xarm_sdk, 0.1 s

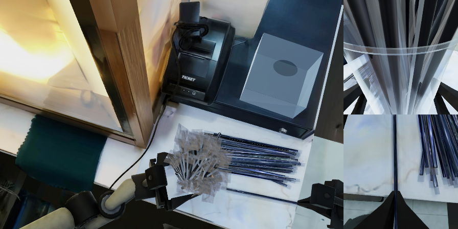R 391 -204 25, -5 70 -71, 100 7 -1, 3. L 372 51 51, 47 -88 -8, -88 -47 0, 75. Camera 204 54 984, 30 9 -95, 29 -96 0
right.set_servo_cartesian([390.5, -203.7, 24.8, -179.2, -44.4, 93.3])
right.set_gripper_position(25)
left.set_servo_cartesian([371.7, 50.6, 51.4, -177.2, -85.3, -64.6])
left.set_gripper_position(709)

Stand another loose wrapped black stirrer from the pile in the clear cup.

right.set_servo_cartesian([390.4, -206.5, 33.5, -181.3, -45.0, 95.5])
right.set_gripper_position(0)
left.set_gripper_position(647)
